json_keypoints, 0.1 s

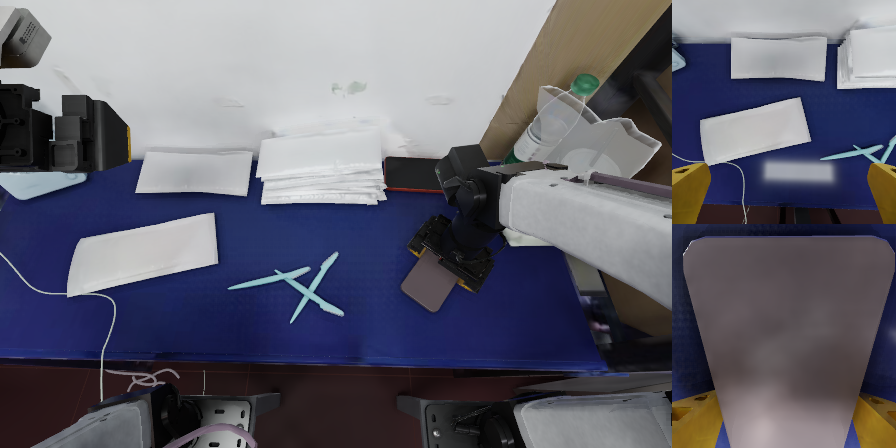R 254 -183 12, -1 0 -100, -61 -79 0, 74. L 269 279 300, 47 1 -88, 3 -100 0, 94. Camera 63 0 544, 45 1 -89, 2 -100 -1
{"right": {"points": [254.4, -183.0, 132.0, 282.2, -145.5, 11.9, 224.8, -219.6, 12.0]}, "left": {"points": [212.2, 277.4, 405.8, 270.2, 221.7, 300.1, 266.8, 335.6, 299.6]}}

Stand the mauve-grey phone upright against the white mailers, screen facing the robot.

{"right": {"points": [253.1, -183.1, 136.3, 267.4, -163.0, 15.9, 235.3, -204.6, 16.6]}, "left": {"points": [210.4, 276.9, 405.0, 268.3, 219.2, 300.3, 267.5, 333.2, 299.0]}}
